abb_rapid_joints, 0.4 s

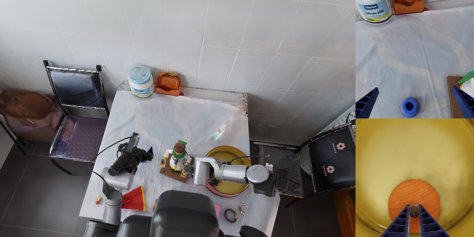R joints -83 -40 97 -97 -59 79 57, 375 -196 44, 23 -41 -88, -87 -50 0, 15. L joints -9 8 6 -138 14 84 93, 442 205 222, 81 -15 -57, -18 -98 0, 103. Camera 28 0 1264, 49 3 -87, 11 -99 2
T_ROB_R: MoveAbsJ [-82.5,-40.3,97.5,-96.6,-59.1,79.0,56.8], vmax, fine, tool0;
T_ROB_R: g_MoveTo 14.9;
T_ROB_L: MoveAbsJ [-8.9,7.9,6.2,-138.1,14.0,84.0,93.0], vmax, fine, tool0;
T_ROB_L: g_MoveTo 103.4;

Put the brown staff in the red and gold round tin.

T_ROB_R: MoveAbsJ [-82.8,-40.4,97.2,-96.6,-59.4,79.2,56.6], vmax, fine, tool0;
T_ROB_R: g_MoveTo 26.3;
